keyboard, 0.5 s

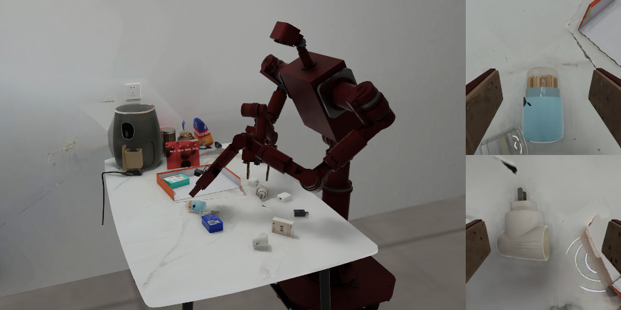R 104 752 1785, -8 94 -34, -97 0 24, 74. L -147 750 1649, -62 77 16, 25 0 97, 58. Camera 841, 0 34 94, 100 0 0

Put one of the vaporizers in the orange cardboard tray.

R> d15 f4 q2 L> x1
